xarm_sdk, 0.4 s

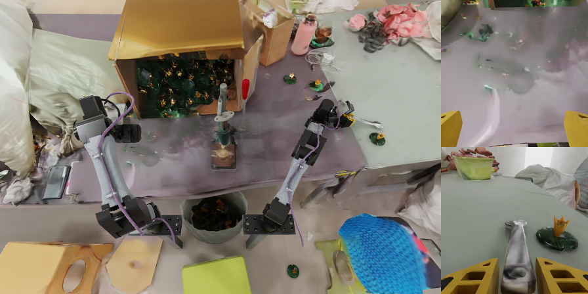R 500 -696 59, -3 -100 -3, -100 3 8, 24. L 269 312 285, 52 0 -85, 1 -100 0, 75. Camera -192 -19 1002, 49 -2 -87, -1 -100 1
right.set_servo_cartesian([500.1, -696.2, 59.5, 108.9, -85.2, -20.5])
right.set_gripper_position(219)
left.set_servo_cartesian([269.1, 312.2, 285.4, -179.9, -31.4, 0.2])
left.set_gripper_position(686)

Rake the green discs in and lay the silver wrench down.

right.set_servo_cartesian([561.7, -634.8, 114.5, 1.9, -85.9, 101.6])
right.set_gripper_position(0)
left.set_gripper_position(688)
